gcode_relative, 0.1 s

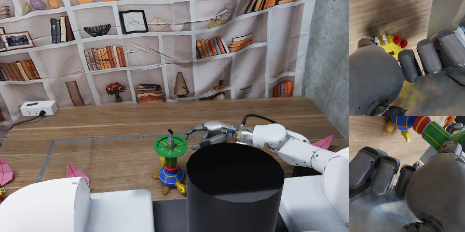R 527 -60 145, -35 86 -37, -93 -27 27, 64, tips -40 -136 230, -36 -210 230, -7 -148 128, 12 -151 122, 32 -151 116. L 469 633 17, 21 -11 -97, 86 50 13, 60, tips -49 135 234, -50 208 233, -12 147 136, 10 150 133, 29 151 125. Camera -204 71 813, 80 -8 -59, -10 -99 0

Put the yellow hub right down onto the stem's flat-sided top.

T1 G91 G1 X0.0 Y0.0 Z0.0 A0.0 B0.0 C0.0 S66.4
T2 G91 G1 X-0.3 Y-0.4 Z4.2 A0.0 B0.2 C0.0 S16.6
